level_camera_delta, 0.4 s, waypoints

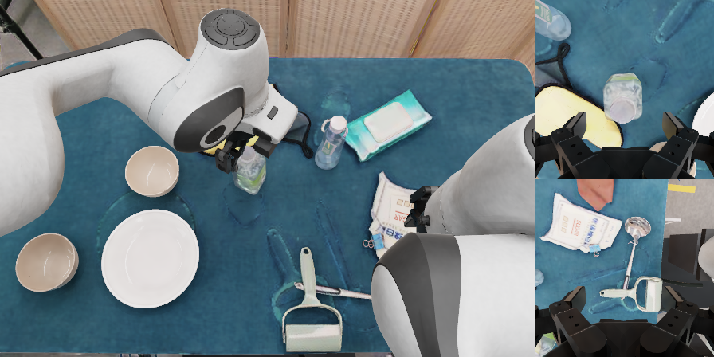R 210 568 103, 1 100 -4, 2 -4 -100, 85. L -44 696 331, 0 100 1, -51 0 -86, 85. Camera 874, 0 93 36, 100 0 0

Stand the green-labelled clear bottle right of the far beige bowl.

L501574501499498500500
